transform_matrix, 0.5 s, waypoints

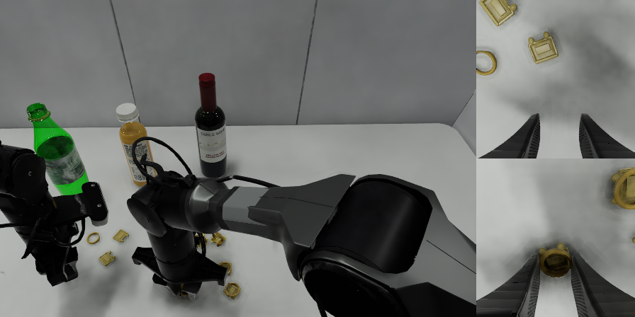R 254 59 18, -1 -2 -100, -26 -96 2, 24. L 276 250 50, -2 1 -100, -87 -49 1, 30. Camera -8 -31 561, 72 1 -69, 1 -100 0
right matrix: 0.965 -0.263 -0.014 0.254 -0.263 -0.965 -0.018 0.059 -0.009 0.021 -1.000 0.018; gripper: 0.024
left matrix: 0.488 -0.872 -0.018 0.276 -0.873 -0.489 0.007 0.250 -0.015 0.012 -1.000 0.050; gripper: 0.030

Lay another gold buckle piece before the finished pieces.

right matrix: 0.965 -0.263 -0.014 0.259 -0.263 -0.965 -0.018 0.052 -0.009 0.021 -1.000 0.042; gripper: 0.039
left matrix: 0.489 -0.872 -0.019 0.276 -0.872 -0.489 0.007 0.250 -0.015 0.013 -1.000 0.050; gripper: 0.041
